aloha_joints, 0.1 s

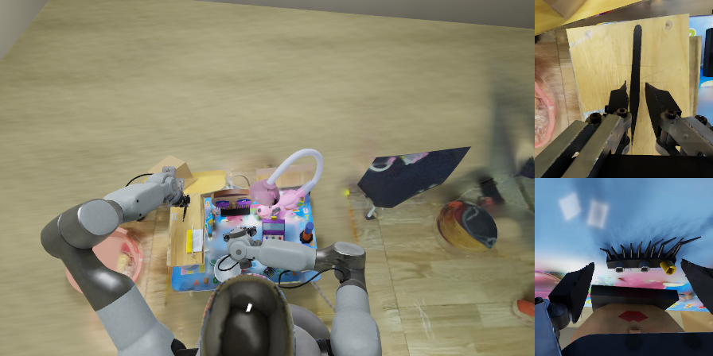R joints -12 75 -51 94 -76 21 -77, 469 77 16, 49 9 -87, -18 98 -1, 82. L joints -64 -64 136 -87 -155 29 -10, 557 291 123, 18 0 -98, -8 -100 -1, 17. Camera 42 -32 1288, 47 -2 -88, -7 -100 -1
[-1.115, -1.123, 2.376, -1.512, -2.706, 0.514, -0.179, 0.19, -0.218, 1.315, -0.885, 1.641, -1.332, 0.369, -1.345, 0.89]

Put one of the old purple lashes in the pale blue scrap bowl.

[-1.186, -1.115, 2.381, -1.535, -2.714, 0.553, -0.183, 0.63, -0.181, 1.307, -0.846, 1.730, -1.266, 0.392, -1.439, 0.76]
